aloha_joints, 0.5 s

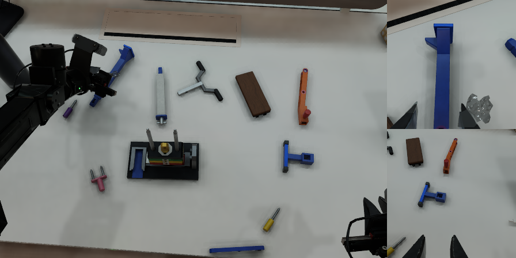R joints -2 45 42 -30 -7 -6, 288 -290 213, 81 10 -58, 13 -99 1, 23. L joints 0 135 103 -9 19 16, 622 245 54, 69 -34 -64, -42 -91 2, 36. Camera 149 0 765, 42 2 -91, 5 -100 0
[-0.004, 2.353, 1.793, -0.158, 0.335, 0.278, 0.41, -0.032, 0.792, 0.738, -0.530, -0.124, -0.106, 0.26]

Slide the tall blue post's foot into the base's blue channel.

[-0.007, 2.366, 1.812, -0.150, 0.341, 0.285, 0.40, -0.071, 0.779, 0.729, -0.542, -0.193, -0.147, 0.24]
